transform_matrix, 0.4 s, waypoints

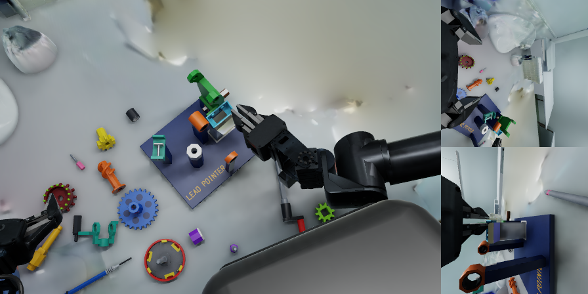R 403 -96 143, 86 31 -41, -34 94 0, 11. L 355 332 284, 79 -21 -58, -27 -96 -1, 107. Camera 164 42 907, 23 -9 -97, -36 -93 0
right matrix: -0.387 -0.338 0.858 0.403 -0.143 0.941 0.306 -0.096 -0.911 -0.005 -0.413 0.143; gripper: 0.011
left matrix: 0.559 -0.265 0.785 0.355 -0.164 -0.964 -0.209 0.332 0.813 -0.012 -0.583 0.284; gripper: 0.107

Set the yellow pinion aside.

right matrix: -0.385 -0.336 0.859 0.395 -0.142 0.942 0.305 -0.099 -0.912 -0.004 -0.411 0.148; gripper: 0.010
